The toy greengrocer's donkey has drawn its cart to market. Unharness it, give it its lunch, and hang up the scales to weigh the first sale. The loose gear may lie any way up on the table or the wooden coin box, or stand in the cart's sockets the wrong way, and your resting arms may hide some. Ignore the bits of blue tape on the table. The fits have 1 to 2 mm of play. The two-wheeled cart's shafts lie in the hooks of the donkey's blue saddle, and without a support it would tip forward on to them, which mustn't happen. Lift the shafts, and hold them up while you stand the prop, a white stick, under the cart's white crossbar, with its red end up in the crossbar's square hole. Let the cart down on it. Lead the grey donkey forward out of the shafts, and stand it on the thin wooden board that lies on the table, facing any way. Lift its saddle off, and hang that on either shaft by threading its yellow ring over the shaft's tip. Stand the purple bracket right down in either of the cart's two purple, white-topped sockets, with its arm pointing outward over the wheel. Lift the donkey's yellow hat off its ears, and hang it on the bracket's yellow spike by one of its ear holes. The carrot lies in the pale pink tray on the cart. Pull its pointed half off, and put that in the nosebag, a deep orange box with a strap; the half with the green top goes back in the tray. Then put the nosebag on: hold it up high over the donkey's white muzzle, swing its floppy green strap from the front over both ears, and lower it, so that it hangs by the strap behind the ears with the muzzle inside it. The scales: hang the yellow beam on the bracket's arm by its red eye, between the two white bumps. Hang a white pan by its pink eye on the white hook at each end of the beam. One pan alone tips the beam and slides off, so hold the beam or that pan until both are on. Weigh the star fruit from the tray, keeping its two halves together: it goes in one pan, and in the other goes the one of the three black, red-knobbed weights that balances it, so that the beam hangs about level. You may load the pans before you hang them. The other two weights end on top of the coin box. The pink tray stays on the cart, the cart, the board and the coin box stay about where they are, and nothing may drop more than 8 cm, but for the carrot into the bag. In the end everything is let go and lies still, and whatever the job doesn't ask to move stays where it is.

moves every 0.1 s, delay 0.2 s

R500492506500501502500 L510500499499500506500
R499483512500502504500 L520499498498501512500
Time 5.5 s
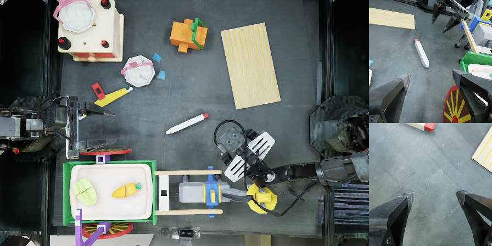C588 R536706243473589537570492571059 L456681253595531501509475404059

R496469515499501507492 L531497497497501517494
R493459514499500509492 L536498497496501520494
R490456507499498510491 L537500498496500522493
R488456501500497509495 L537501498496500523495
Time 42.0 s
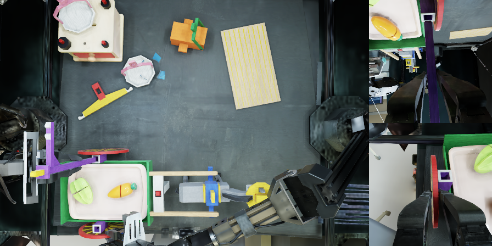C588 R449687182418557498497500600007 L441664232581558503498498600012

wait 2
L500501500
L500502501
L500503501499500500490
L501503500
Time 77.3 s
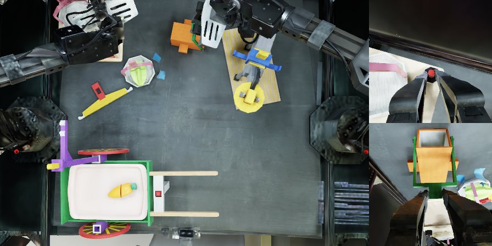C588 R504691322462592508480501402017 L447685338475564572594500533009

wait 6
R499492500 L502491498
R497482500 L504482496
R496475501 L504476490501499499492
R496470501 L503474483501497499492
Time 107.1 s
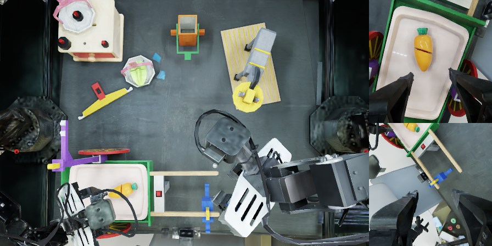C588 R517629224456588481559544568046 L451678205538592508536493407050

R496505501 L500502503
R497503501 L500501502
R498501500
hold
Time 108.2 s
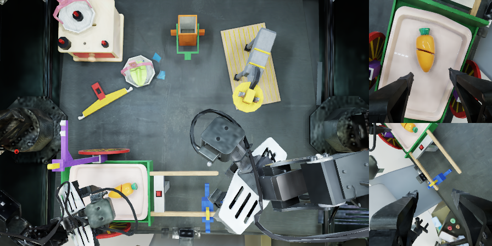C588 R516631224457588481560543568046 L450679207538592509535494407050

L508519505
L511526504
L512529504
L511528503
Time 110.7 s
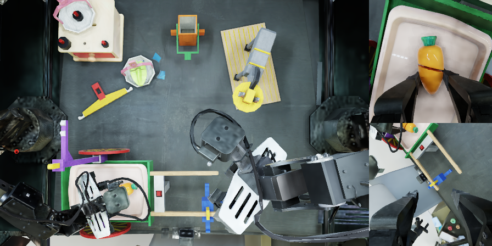C588 R516630224457588481560543568046 L455692209538592508535494406029

L500500500500500500489
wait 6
R490499499 L500490500
R481499500 L500481500
R473501500 L501470499
R469500501 L503463496498500498490
R472500501 L506458490498504494490
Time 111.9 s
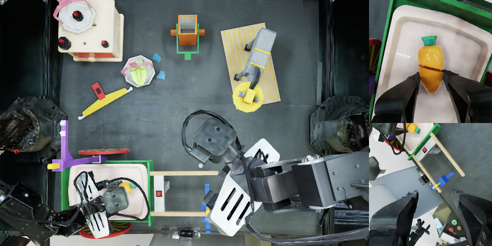C588 R512630224456588481559544568046 L454690210537593510535496406029

R475499501 L507455484497508490490
R486499501 L510447478498513484490
R494500502 L512442475499517481490
R499499501 L514446479501517481490
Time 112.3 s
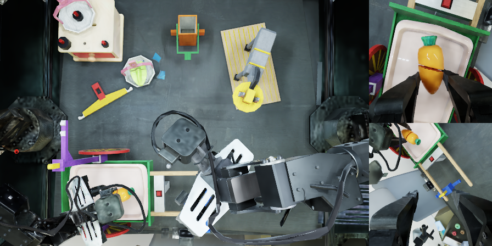C588 R502630224457588482560543568046 L456676207545589506528493404029

L514452484502515483490
L518455490506513483490
L520454492509514481490
L522458497512513481490
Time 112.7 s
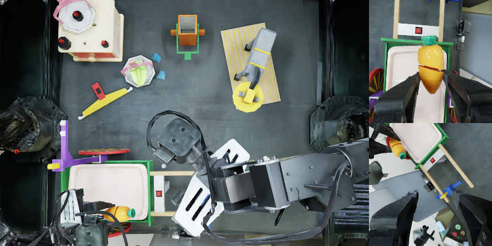C588 R502630224457588482560543568046 L460663203559580501510494401029

L523461501514512482490
L524466506516510484490
L525470509517508485490
L528476514518505487490
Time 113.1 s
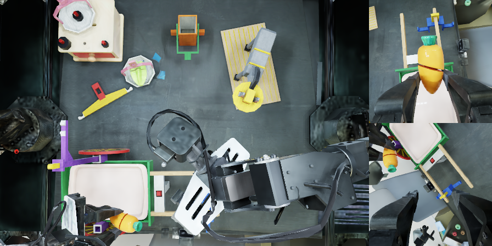C588 R502630224457588482560543568046 L468650204575566505493514401029

L531479520519503488490
L532485526519500491490
L531489528518498492490
L532494532517496495490
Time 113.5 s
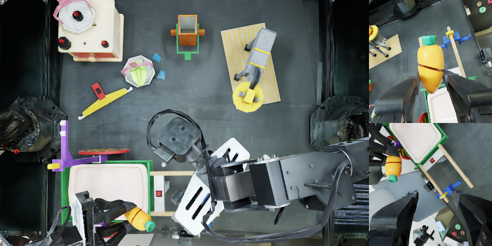C588 R502630224457588482560543568046 L476646210582556514491536407029

L533498535516494496490
L528498531513494497490
L522497524509495497490
L513494512505498498490
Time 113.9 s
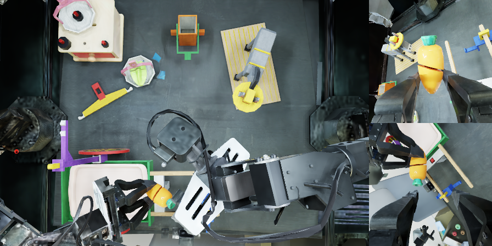C588 R502630224457588482560543568046 L487647222582548530497556417029

L507493502
L504490499
L503491497499501497490
L503491497499500497490
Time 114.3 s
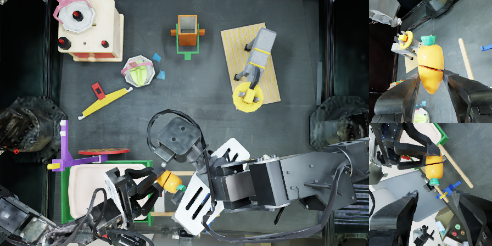C588 R502630224457588482560543568046 L490648228581546536499562422029

L503491497499500497490
L502493499
L501496499
L500498499
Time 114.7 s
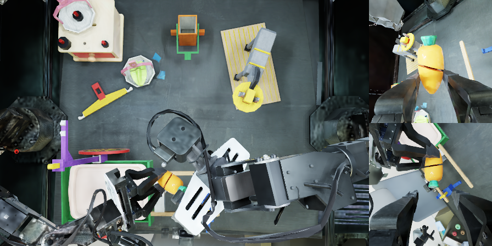C588 R502630224457588482560543568046 L491647227582545536500562422029

hold
hold
hold
hold
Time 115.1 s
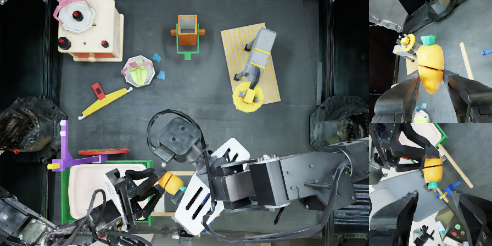C588 R502630224457588482560543568046 L491646227582544536501562421029

hold
R496507498
R493514496
R489525495
R487534493
R488533493
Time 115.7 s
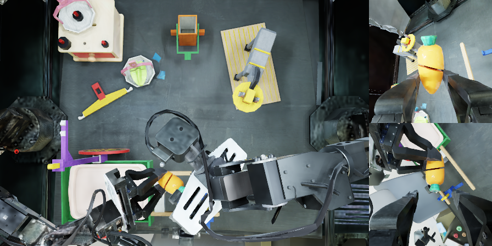C588 R499632224455587481559545567046 L491646227582544536501562421029

R490527493
R496518495
R499511497
R501508498
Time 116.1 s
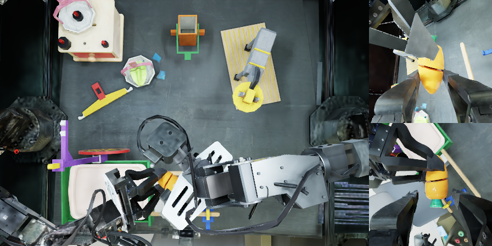C588 R496639222455588481559545567046 L491646227582544536501562421029

R501507498
R501506498
R501506498
R502505498
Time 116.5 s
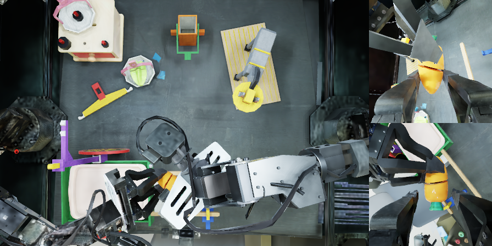C588 R496641222456588482560544567046 L491646227582544536501562421029

R501504498
hold
R500501500500500500491
R500500501500500500491
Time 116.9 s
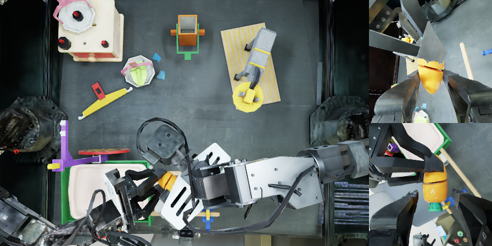C588 R496642222457588482560543567046 L491646227582544536501562421029

R500500501500500500495
hold
hold
hold
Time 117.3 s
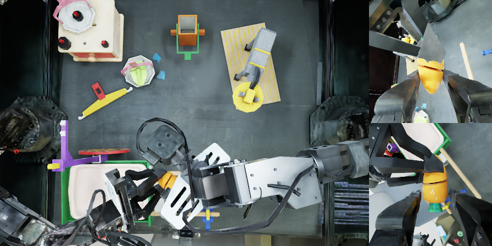C588 R496642222457588482560543568038 L491646227582544536501562421029

R500499500500500500480
R500499500500500500480
R500500501500500500486
R500499501500500500488
R500499500500500500488
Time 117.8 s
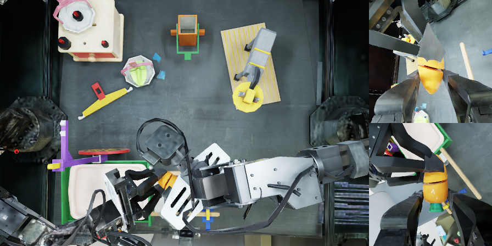C588 R496642222457588481560543568030 L491646227582544536501562421029

R500500499500500500488
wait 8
R505497499 L495503502
R509494496 L491506505
R513491494 L487508506
R517489491 L485510506
R517487492 L485511506
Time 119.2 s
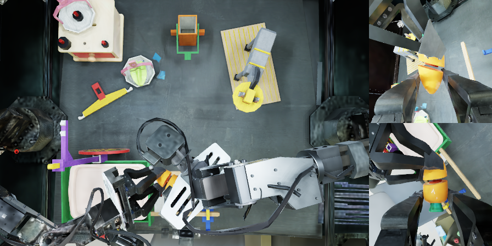C588 R497642221458589482560542568030 L489647228582544536501561421029

R517488492 L486510507
R512491494 L490507505
R507494496 L494505503
R504496497 L497504503
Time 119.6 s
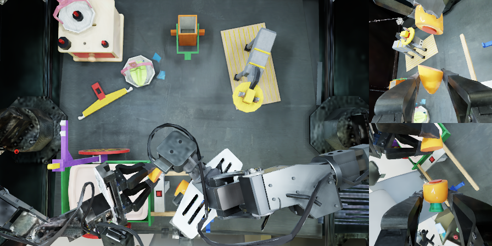C588 R501639219457589482560543568030 L485649230583544535501561421029

R504497498 L498504502
R504496499 L498503502
R503497498 L498503502
R501498498 L498503502
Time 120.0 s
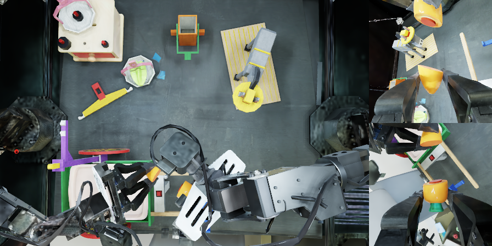C588 R502638219457589482560543568030 L485650230583544535501561421029

L499502501
hold
hold
hold
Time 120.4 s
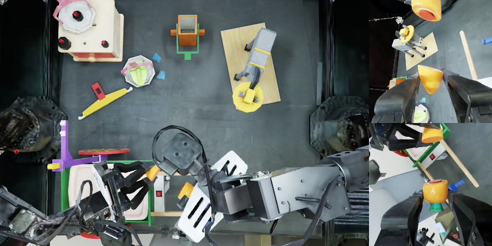C588 R503638219457588482560543568030 L485650230582544535501562421029

L496492507496498497490
L493485513493496494490
L489474525489492490490
L487469534486488487490
L488470547485482486490
L489474553485479485490
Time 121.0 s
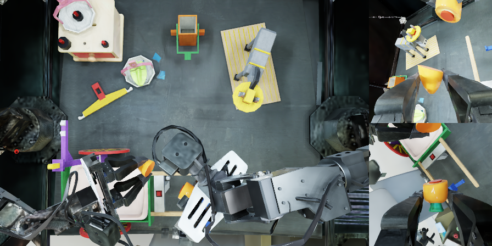C588 R503638219457588482560543568030 L481642236584539536514550414029

L493482558487476486490
L495488560488474488490
L500497561490472490490
L503502562491472490490
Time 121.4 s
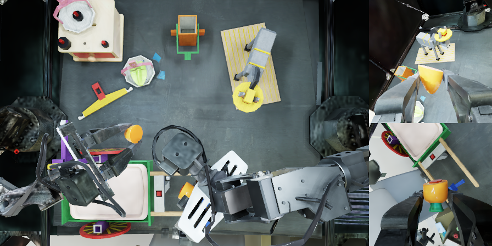C588 R503638219457588482560543568030 L477635252580533550541530414029

L509508559494472491490
L512513557496473493490
L515517555498473495490
L516519555498474496490
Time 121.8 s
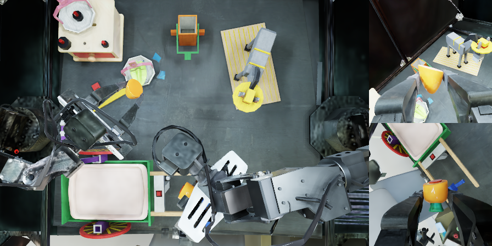C588 R503638219457588482560543568030 L478637274563531571571514431029

L517522554499475496490
L517525552499476496490
R492505499502499501490 L519530547500479497490
R485510498504497503490 L521534543500482498490
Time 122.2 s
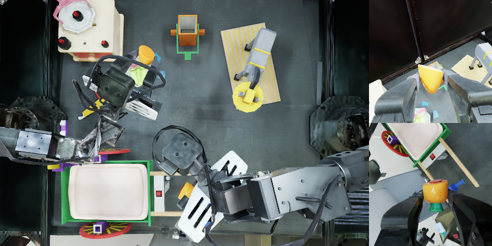C588 R503638219457588482560543568030 L484646294537530588591505460029

R476519496507495504490 L522537540501484498490
R469526495509493504490 L523538537502486498490
R468527495510493505490 L523539536502487498490
R468526494510492505490 L523539536502488499490
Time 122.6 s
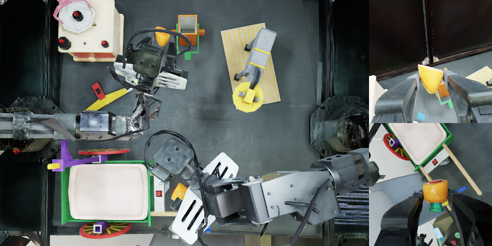C588 R497643218454588485554541573030 L491660308519529594598503479029

R469523494509492506490 L521538536502487499490
R469522495509493506490 L520536535502487498490
R470521494509493506490 L517530530502489498490
R471520494509493506490 L515524526501491498490
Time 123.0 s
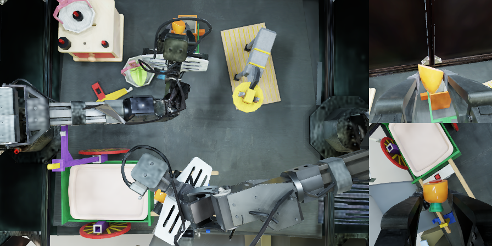C588 R488651216451586489546536581030 L498674318507528596600502492029

R470520494509492506490 L509512516501494499490
R470520493510492507490 L503502509501497499490
R470522493510491507490 L500496505
R470521492510491507490 L501494503
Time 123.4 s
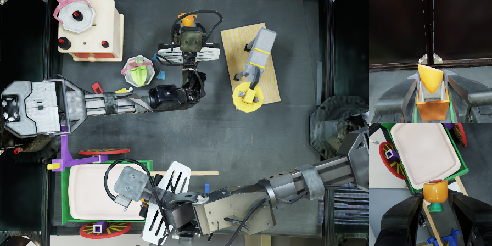C588 R477660214445584494535529589030 L502683325499526596600501501029

R470521492510491507490 L500495504
R471521492510491507490 L500494503
R471520491510491508490 L499496503
R471519490510490508490 L499497503
